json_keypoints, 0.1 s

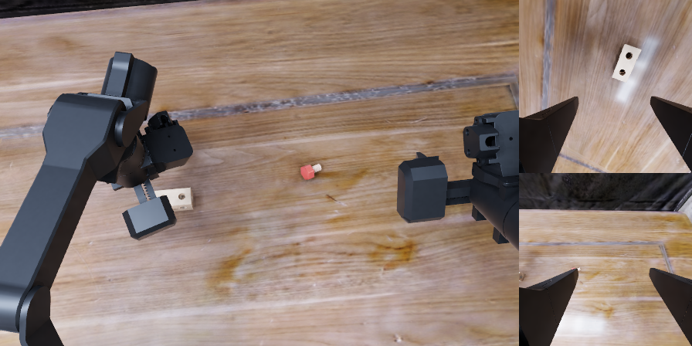R 354 -254 275, 74 -1 -67, 0 -100 2, 86. L 436 149 111, 15 7 -99, -94 -30 -17, 86. Camera 157 -4 766, 38 -4 -92, -11 -99 -1
{"right": {"points": [265.7, -252.6, 355.5, 354.4, -201.3, 273.6, 354.1, -307.3, 275.5]}, "left": {"points": [417.3, 141.5, 229.8, 385.9, 133.4, 102.7, 485.1, 165.5, 120.2]}}

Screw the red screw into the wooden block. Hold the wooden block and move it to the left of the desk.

{"left": {"points": [430.4, 117.0, 194.6, 384.0, 126.6, 72.3, 489.4, 135.9, 78.9]}}
